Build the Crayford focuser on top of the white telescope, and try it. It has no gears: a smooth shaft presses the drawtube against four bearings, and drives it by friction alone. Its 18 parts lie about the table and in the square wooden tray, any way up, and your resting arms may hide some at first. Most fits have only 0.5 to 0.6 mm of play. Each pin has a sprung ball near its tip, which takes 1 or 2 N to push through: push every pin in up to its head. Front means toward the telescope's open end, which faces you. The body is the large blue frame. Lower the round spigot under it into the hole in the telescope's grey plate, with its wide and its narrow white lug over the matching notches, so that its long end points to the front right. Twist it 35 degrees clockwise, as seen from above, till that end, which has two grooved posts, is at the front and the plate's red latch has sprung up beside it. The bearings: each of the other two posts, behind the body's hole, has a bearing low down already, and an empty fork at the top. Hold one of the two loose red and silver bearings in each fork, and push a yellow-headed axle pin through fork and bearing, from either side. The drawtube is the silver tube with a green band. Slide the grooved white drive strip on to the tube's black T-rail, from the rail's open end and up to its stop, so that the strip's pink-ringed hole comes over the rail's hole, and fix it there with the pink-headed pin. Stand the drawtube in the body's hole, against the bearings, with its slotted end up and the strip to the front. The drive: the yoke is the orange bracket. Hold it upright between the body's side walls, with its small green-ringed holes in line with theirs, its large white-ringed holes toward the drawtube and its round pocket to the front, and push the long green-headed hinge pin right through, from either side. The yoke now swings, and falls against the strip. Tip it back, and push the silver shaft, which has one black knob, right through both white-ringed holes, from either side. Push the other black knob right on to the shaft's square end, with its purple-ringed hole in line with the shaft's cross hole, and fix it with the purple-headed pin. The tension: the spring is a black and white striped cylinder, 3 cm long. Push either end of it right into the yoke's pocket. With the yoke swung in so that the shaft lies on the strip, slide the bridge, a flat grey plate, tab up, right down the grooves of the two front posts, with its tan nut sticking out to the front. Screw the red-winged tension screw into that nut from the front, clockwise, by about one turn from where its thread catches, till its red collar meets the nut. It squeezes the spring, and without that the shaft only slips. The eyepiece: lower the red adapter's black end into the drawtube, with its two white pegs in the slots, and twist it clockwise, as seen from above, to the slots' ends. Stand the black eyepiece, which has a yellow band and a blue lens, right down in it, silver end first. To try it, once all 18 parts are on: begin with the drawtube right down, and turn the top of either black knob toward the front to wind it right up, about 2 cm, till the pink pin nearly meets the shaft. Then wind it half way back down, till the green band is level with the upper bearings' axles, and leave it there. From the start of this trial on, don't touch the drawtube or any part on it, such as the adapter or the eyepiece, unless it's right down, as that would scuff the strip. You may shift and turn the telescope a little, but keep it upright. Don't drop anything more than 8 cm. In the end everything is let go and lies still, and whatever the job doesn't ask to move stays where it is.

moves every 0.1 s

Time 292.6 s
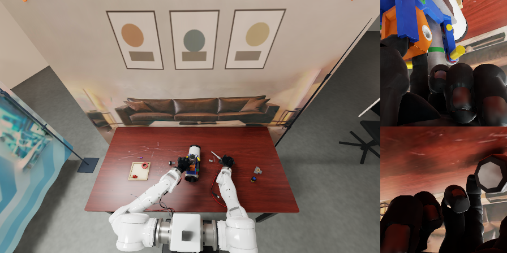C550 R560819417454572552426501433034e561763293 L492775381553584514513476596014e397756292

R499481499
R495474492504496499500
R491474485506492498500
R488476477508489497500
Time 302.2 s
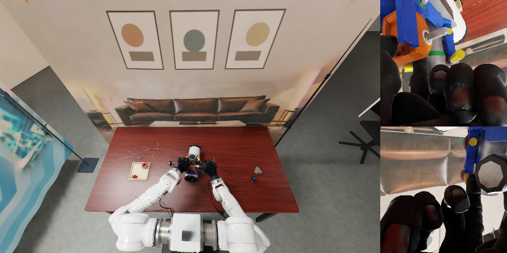C550 R511780383429558540492550414033e578760269 L492777381552584513513477596029e396756291

L501496500
L501497500
hold
hold
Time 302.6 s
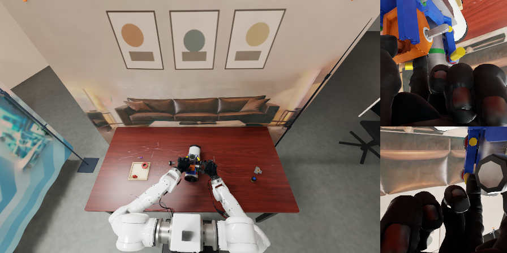C550 R511780383429558540492550414033e578760269 L492776381552584513513477596029e396756292

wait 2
L499493499
L498487498
L496478496
L494473495
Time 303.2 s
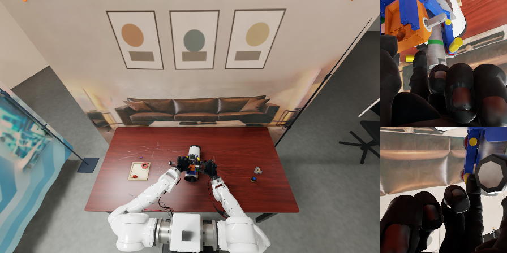C550 R511780383429558540492550414033e578760269 L491770379552584513513477596029e395754292

L484474503500497501500
L474479512498495502500
L475485513498496503500
L475491516499496503500
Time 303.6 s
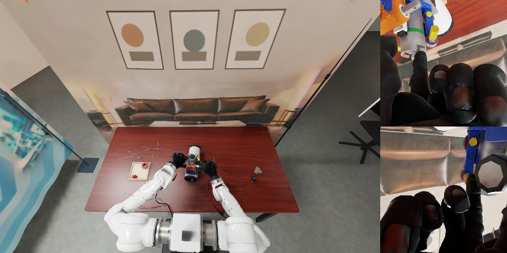C550 R511780383429558540492550414033e578760269 L483763383550586513509479597029e391751294

L472498518498495503500
L466502522497494504500
L478501515498496503500
R501500500498500500500 L478504515498496503500
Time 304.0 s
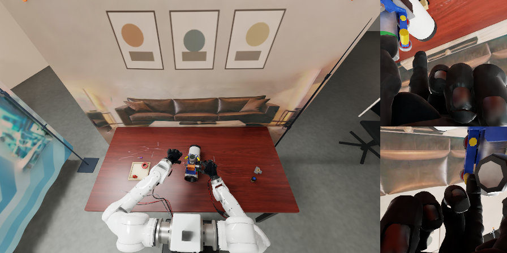C550 R511780383429558540492549413033e578760269 L473763390545588514504483598029e389749296

R501500500496500501500 L475509516496495503500
R502499500494500501500 L467511521496494504500
R502499500496500501500 L479506514498496503500
R502499499495500501500 L481512512498496503500
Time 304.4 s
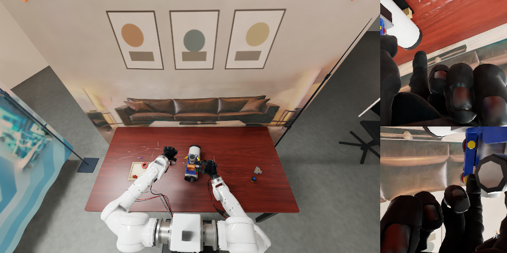C550 R511780383428560535492543410033e579760268 L464766396541590513499486599029e388747297

R503499499492501501500 L480520513497495503500
R503498499490501501500 L475526516496494504500
R503499500494500501500 L485517510497496502500
R503499501494500501500 L490521507497497502500
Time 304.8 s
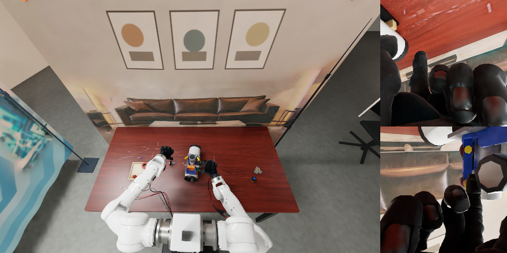C550 R511780383427562528492533406033e580759268 L456773401536592512493490599029e389747298

R504499501490501501500 L490528507496496503500
R504498500488501501500 L487537508495495504500
R504498501493501500500 L493524505497496502500
R504498501493501500500 L495524504497496502500
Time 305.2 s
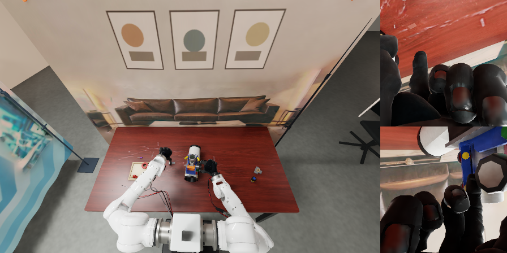C550 R511780382426564520491520402033e581759268 L452783404531594510487493599029e391749299

R505499502489501501500 L494530504497496503500
R505499502488501501500 L493539504496495503500
R505498502493502500500 L497526502497497502500
R504498502492502501500 L498527501496497502500
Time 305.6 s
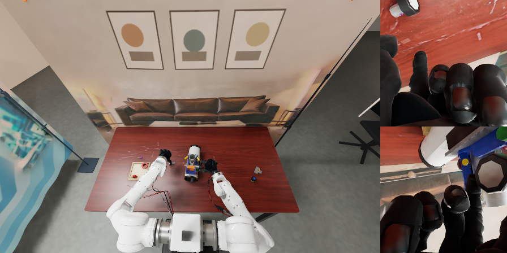C550 R511780382425565511491506401033e582758269 L449794406527596509482496598029e394751300

R504499502489501501500 L497529503497496502500
R504498502490501501500 L497531502496496502500
R504498502493501501500 L500522500497497502500
R504498502493501501500 L501517500
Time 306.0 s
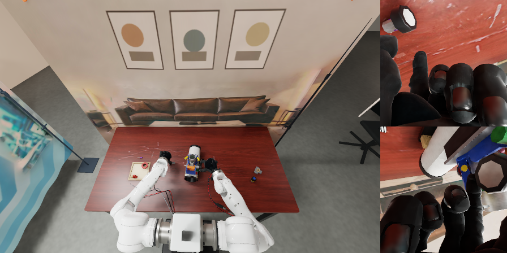C550 R511780382424564502491493401033e583758271 L447804407524597507477499597029e398753301

R504498502492501500500 L502516500499499500500
R504498503492501500500 L500516499498499501500
R504498503494501501500 L501514498
R504498503495501501500 L502511499
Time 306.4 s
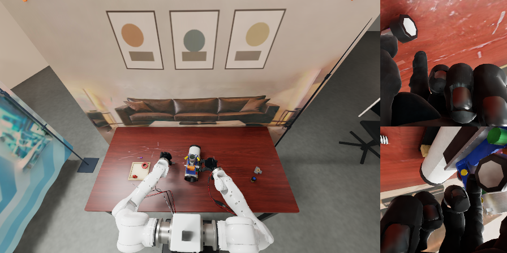C550 R511780382423564496491483402033e583758274 L447809408522597506476500597029e399754301

R504499503496502500500 L501508499
R504498503490502501500 L501505499
R503498501484501502500 L502504498
R502497502482501502500 L502503498
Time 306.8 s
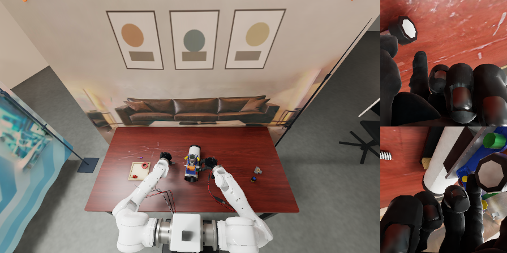C550 R511780381422561485491466406033e583757278 L447810408522597506476500597029e400754301

R503498503482502502500 L502503498
R503498504482501502500 L502503498
R503498504481501502500 L502503498
R503498505481502502500 L501502499
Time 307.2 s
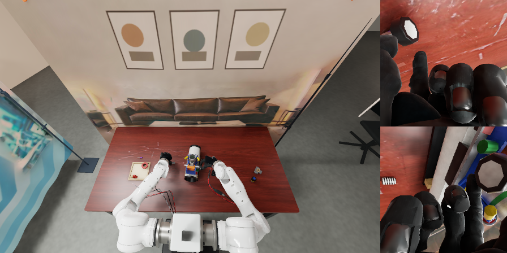C550 R511780381420552471492442419033e581756287 L447810407523597506476500597029e400754301

R502498505482502502500
R501498505482501502500
R501499505481501502500
R501499505481501502500
